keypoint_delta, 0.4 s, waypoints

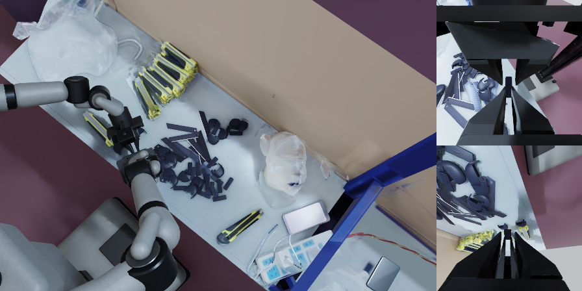R -224 1265 273, -15 93 34, -92 -1 -38, 25. L -233 1267 297, 31 62 -72, -92 0 -39, 9. Camera 1368, 0 97 24, 100 0 0

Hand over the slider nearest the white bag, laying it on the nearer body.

R506494485507499503498500500 L500498499510502507492502500
